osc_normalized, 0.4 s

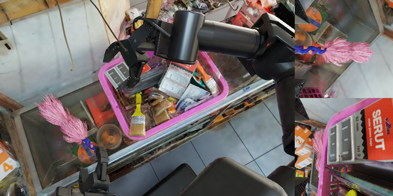R 524 -40 190, 18 67 -72, -98 15 -11, 103. L 369 160 61, 81 -18 -55, 20 -80 56, 103. Camera 179 48 840, 30 -21 -93, -58 -82 0

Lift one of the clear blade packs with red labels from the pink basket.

[0.023, -0.039, -0.003, -0.012, 0.059, 0.092, -1.00, 0.000, 0.000, 0.000, 0.000, 0.000, 0.000, -1.00]
